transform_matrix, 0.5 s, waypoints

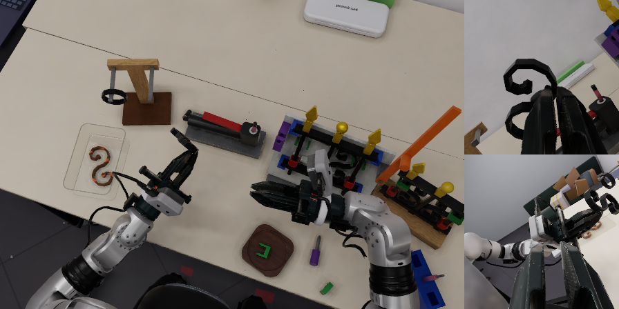R 272 -11 247, -9 100 2, 81 9 -57, 14. L 317 125 183, 89 -37 28, -15 -81 -57, 4. Camera 75 -34 922, 34 12 -93, 32 -95 0
right matrix: 0.573 0.814 -0.094 0.272 0.039 0.087 0.995 -0.011 0.818 -0.574 0.018 0.247; gripper: 0.014
left matrix: -0.437 -0.154 0.886 0.317 -0.463 -0.806 -0.368 0.125 0.771 -0.571 0.281 0.183; gripper: 0.004

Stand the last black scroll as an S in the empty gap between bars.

right matrix: 0.575 0.813 -0.090 0.273 0.021 0.094 0.995 -0.012 0.818 -0.574 0.037 0.253; gripper: 0.015
left matrix: -0.866 -0.152 0.476 0.265 -0.407 -0.340 -0.848 0.060 0.291 -0.928 0.233 0.208; gripper: 0.000
